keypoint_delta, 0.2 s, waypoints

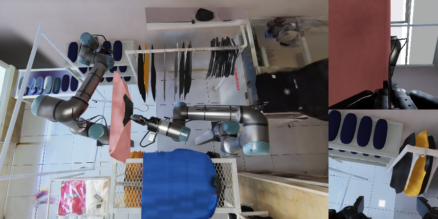R -459 1231 766, 5 98 20, 98 -9 17, 88. L -184 896 207, -95 5 31, -4 -100 4, 7. Camera 1492, 0 96 26, 100 0 0

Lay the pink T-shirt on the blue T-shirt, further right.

R500500500500500500500500500 L441495382501513502502499502
